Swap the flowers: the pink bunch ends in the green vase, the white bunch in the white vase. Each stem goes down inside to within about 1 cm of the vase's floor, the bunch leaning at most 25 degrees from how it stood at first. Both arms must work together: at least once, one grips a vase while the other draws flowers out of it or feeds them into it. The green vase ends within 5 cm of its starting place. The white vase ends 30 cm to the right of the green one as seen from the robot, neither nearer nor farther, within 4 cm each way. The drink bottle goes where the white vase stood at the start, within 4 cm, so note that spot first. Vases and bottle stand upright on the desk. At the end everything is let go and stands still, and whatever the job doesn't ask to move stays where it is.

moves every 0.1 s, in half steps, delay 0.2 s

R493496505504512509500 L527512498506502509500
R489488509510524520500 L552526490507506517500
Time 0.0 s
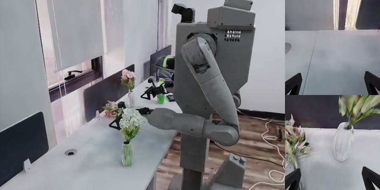C520 R503663696413537533535499594089e648651632 L458664581414538533536501593089e609650528

R484490504510528524500 L576544484508508514500
R481492495507526523500e480502471 L581554480506510510500
R485490506509528522500e482506492 L577536477506512510500e555450445
R484486509512524523500 L576528476506514509500
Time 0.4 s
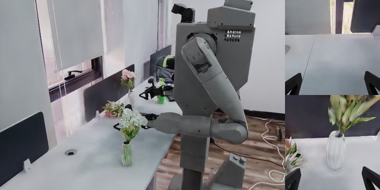C520 R501661698416524549550498587089e645651626 L466666580411525538539500592089e617645524

R490492506508514514500 L574520470501518508500
R495498498500506504500e503504523 L573518468500520506500
Re517504541 L573514462502520504500
R500496500 L574512464502520504500
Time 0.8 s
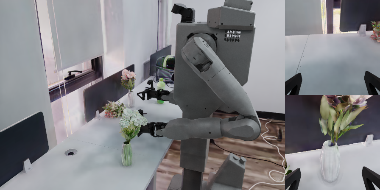C520 R499660700422511562562500578089e642652624 L480669577414515548549499587089e627636516

R502494504 L573510462501518502500e537444459
R499496498 L573510462500518500500e536444466
R498498496e508502525 L569506457500516500500
Re511502532 L570504459500516500500
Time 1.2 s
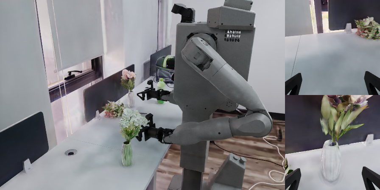C520 R498660699422511561562500579089e643653629 L494670571421511560560500580089e633626506

L568504455498516501500e575484627
L566500445502510504500e578496676
L573498434503510503500e570494672
L574500416503508503500e554492649
